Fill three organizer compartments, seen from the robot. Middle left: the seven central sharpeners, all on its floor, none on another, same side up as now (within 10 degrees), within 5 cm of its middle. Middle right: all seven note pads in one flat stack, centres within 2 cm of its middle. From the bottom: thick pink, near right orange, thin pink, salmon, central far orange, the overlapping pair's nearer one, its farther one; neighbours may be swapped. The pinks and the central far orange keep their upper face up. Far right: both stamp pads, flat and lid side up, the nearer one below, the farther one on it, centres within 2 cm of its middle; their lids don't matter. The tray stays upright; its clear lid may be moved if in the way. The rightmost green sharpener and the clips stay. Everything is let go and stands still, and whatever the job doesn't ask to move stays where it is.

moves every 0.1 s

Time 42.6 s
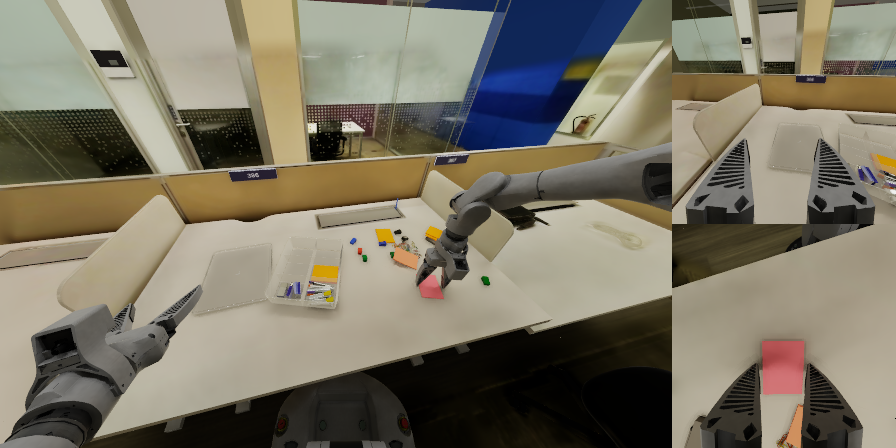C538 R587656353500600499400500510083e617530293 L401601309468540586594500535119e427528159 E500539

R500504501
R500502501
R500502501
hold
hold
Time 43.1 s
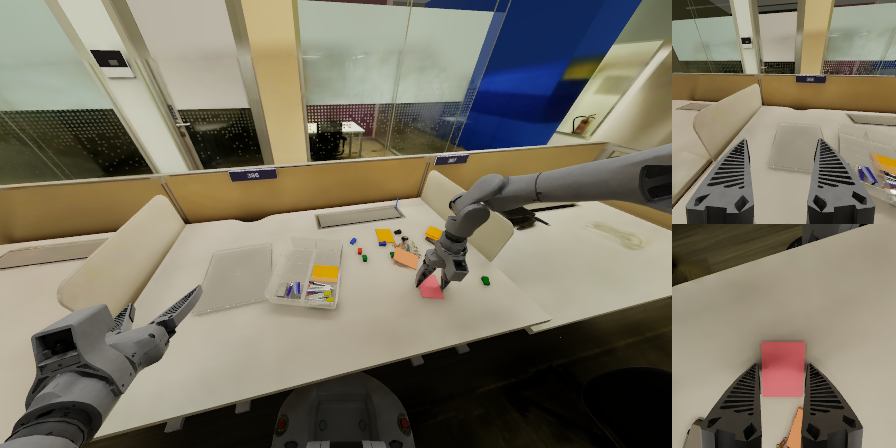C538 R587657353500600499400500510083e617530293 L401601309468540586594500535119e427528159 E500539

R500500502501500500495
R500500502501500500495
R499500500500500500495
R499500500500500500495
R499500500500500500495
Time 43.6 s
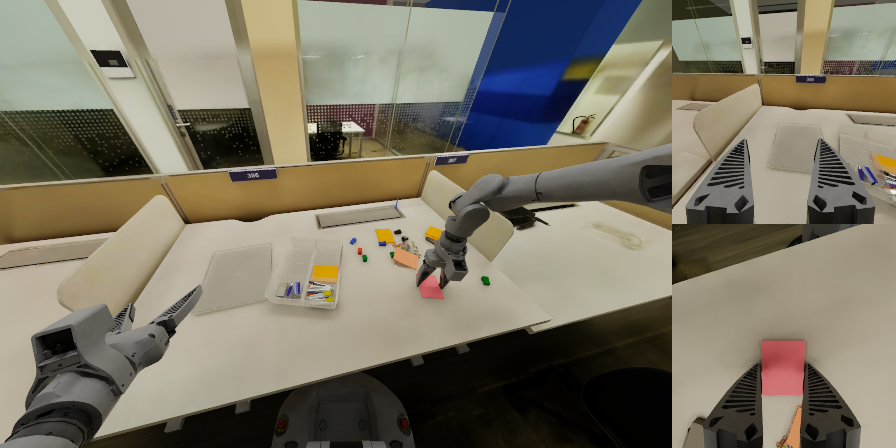C538 R587657353500600500400500510076e617530293 L401601309468540586594500535119e427528159 E500539

R500500499500500500495
R500500499500500500495
R500499499500500500495
R500499499500500500495
R500499499500500500495
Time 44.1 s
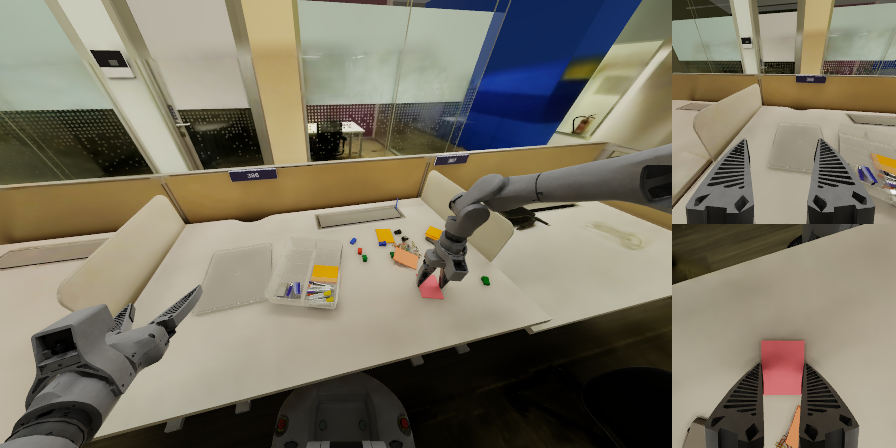C538 R587657353500600500400500509071e617530293 L401601309468540586594500535119e427528159 E500539

R501500500500500500495
R501492500500500500508
R501484500
R500487499
R501495498
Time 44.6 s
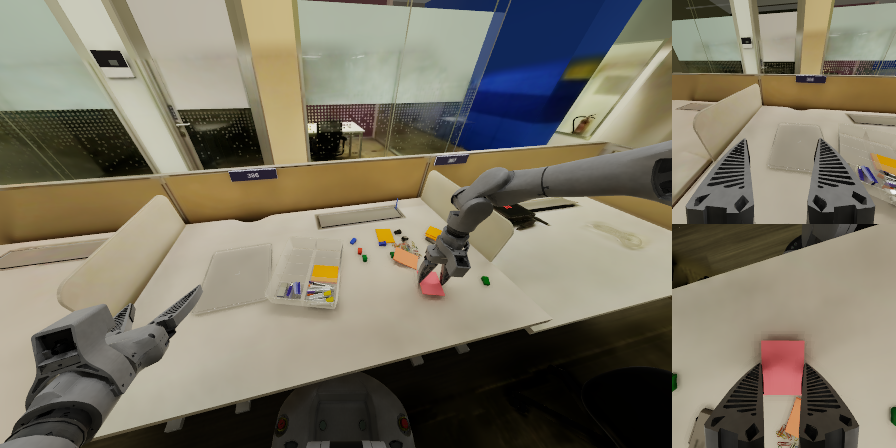C538 R587653354500600501400500509071e618528293 L401601309468540586594500535119e427528159 E500539

R501500497
R501501497
R501501497
R501501497
R500500498
R500500498
hold
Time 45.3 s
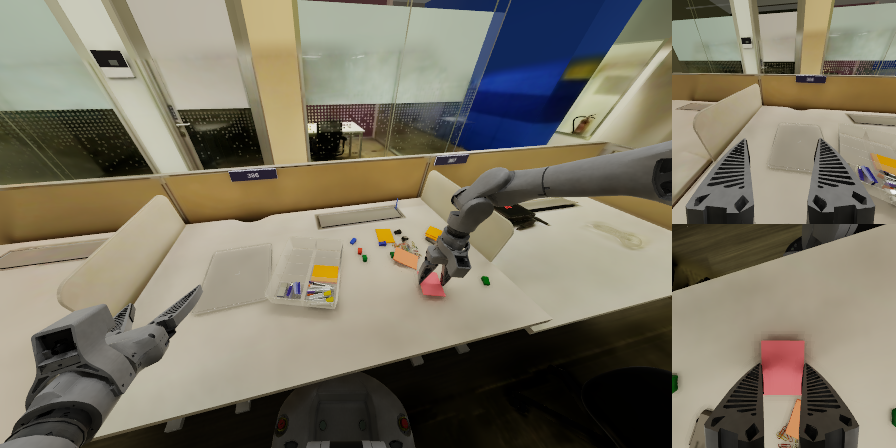C538 R587653353500600500400500509071e618528292 L401601309468540586594500535119e427528159 E500539

hold
hold
R498489500500502500490
R496478500500504500490
R488472504500509500490
R481471506501513500490
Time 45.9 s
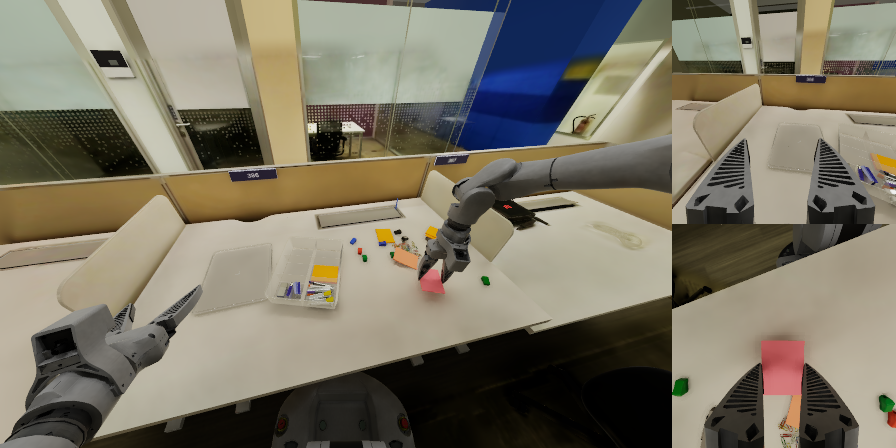C538 R583645353500600499402500519071e619525292 L401601309468540586594500535119e427528159 E500539

R474475508501515499490
R470480507501515499490
R467485508501515499490e494497508
R464487509501515500490e492498510
R464494505500515500490
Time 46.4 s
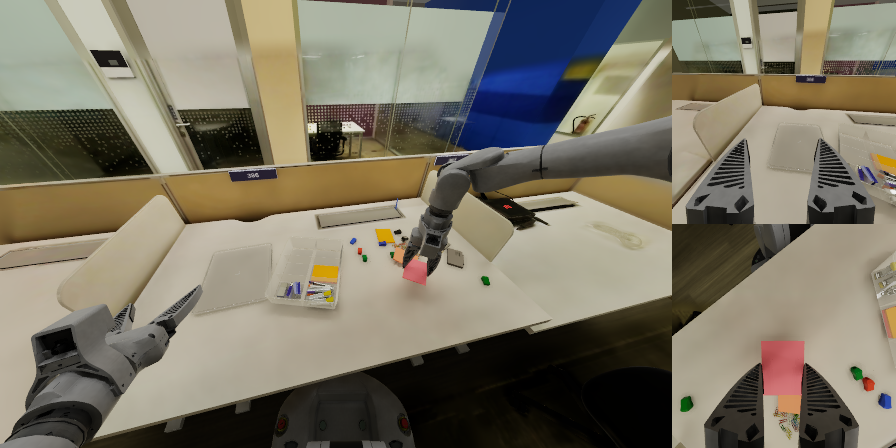C538 R567637356500600499411500545071e616521295 L401601309468540586594500535119e427528159 E500539

R464495505501514500490
R463496505501514500490
R463497505500515500490
R463499505500515499490
R463500504500515499490
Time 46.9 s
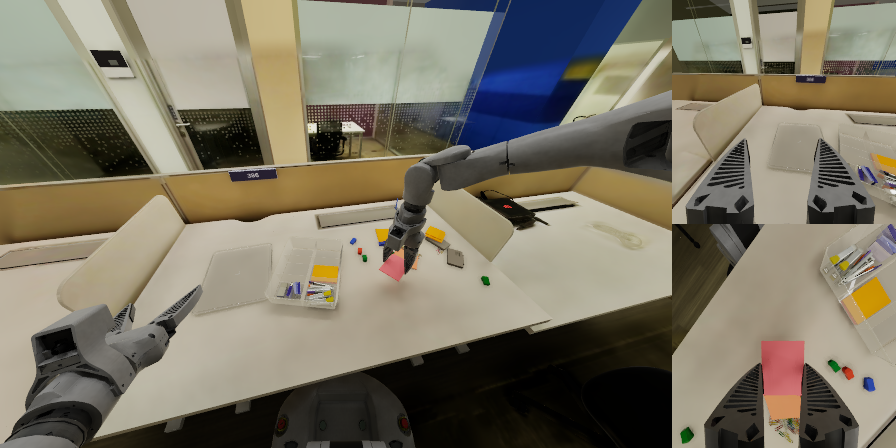C538 R549634358500600500426500567071e608520303 L401601309468540586594500535119e427528159 E500539

R462501503500514499490
R462501504500514500490e472497520
R462502505500515500490e470499519
R463500509501515499490
R462501508501515499490
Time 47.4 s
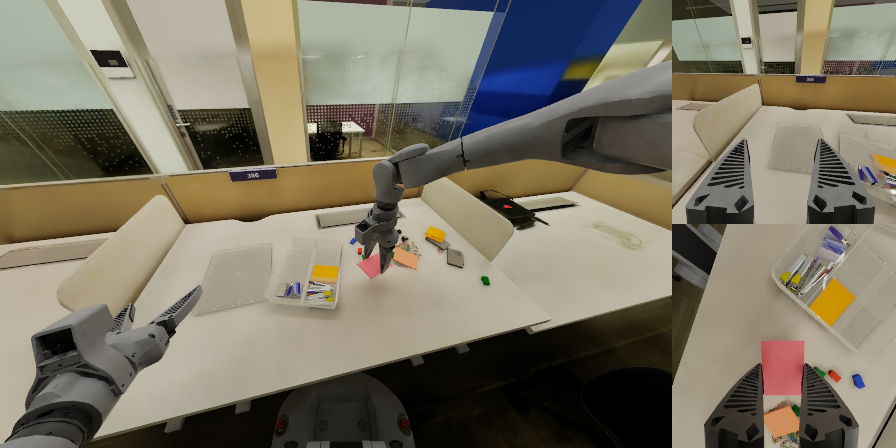C538 R531634360500600499446501584071e594520312 L401601309468540586594500535119e427528159 E500539

R462502506501515500490
R462502506501515500490
R463502506501515500490
R462502506500515500490
R462503505500515500490
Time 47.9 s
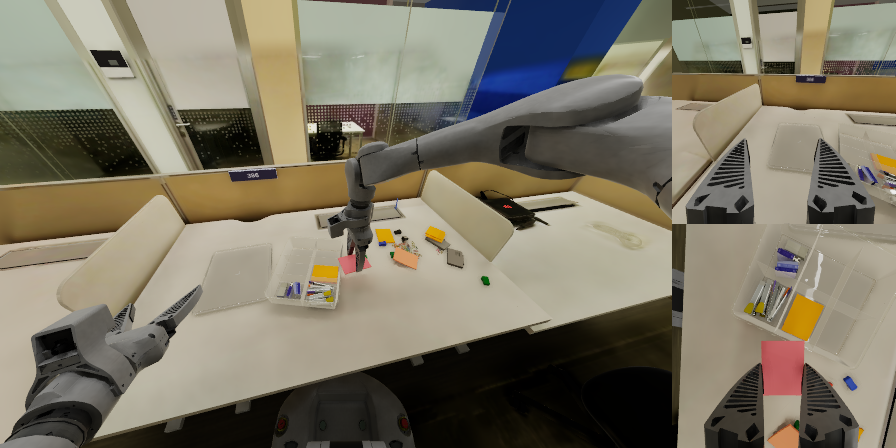C538 R513634363500600499471501596071e577525318 L401601309468540586594500535119e427528159 E500539

R462503505501515500490
R462503505500515500490
R464503504500514500490
R468503503500513500490
R474503502500510499490
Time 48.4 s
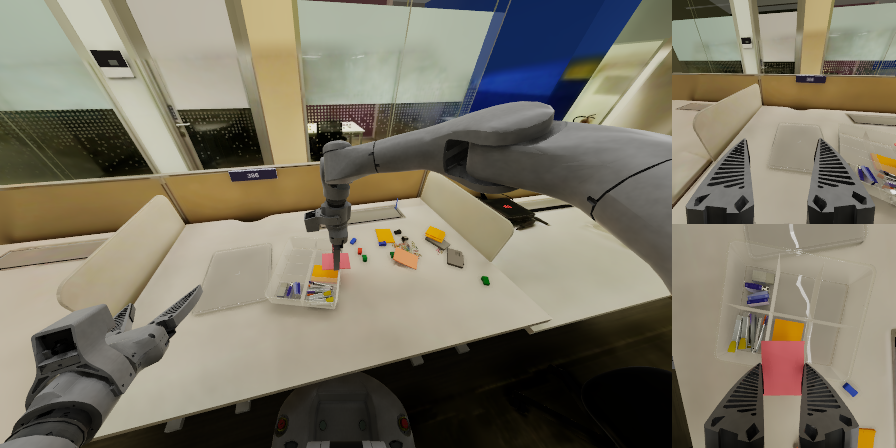C538 R496635365500600500495500600071e559532319 L401601309468540586594500535119e427528159 E500539

R480505502500508500490
R482506500500507500490
R487506501500506500490
R488505500500504500490
R490504500500504500490
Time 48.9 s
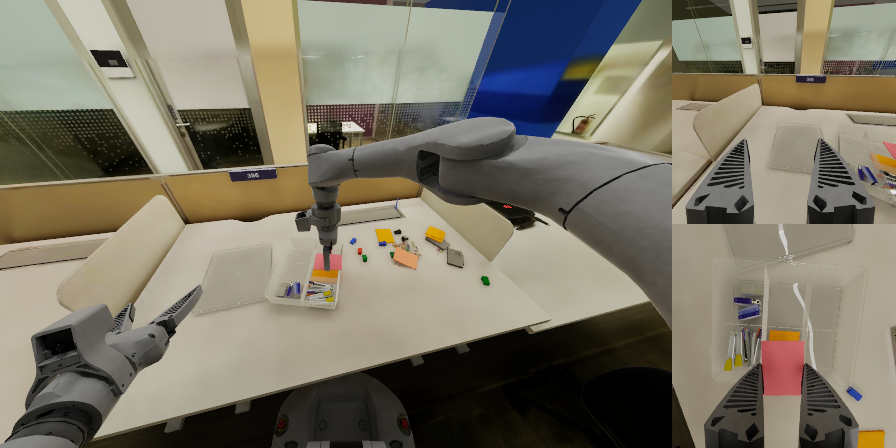C538 R490637366500600499504500600071e549536318 L401601309468540586594500535119e427528159 E500539

R491503500500503501490
R493503500500503501490
R494503501501503500490
R493503501501503500490
R493503500500503500490
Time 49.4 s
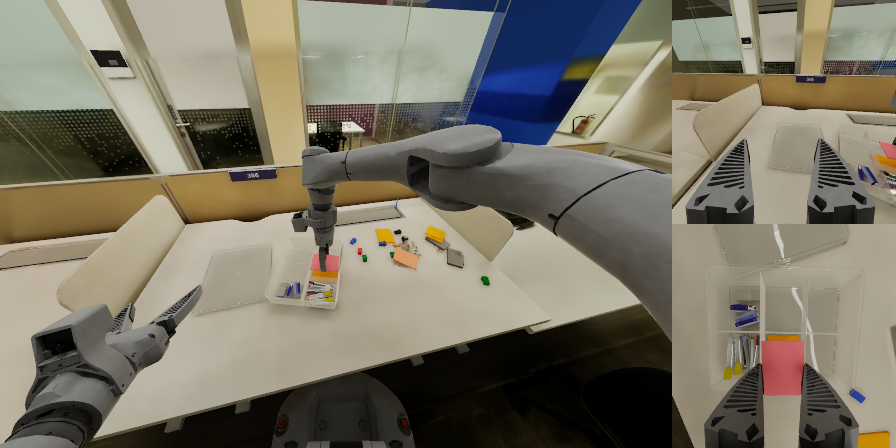C538 R487638366500600500509500600071e546538317 L401601309468540586594500535119e427528159 E500539

R496502500e494497499
R497501499e497496500
R498498505
R499499503
R500499502
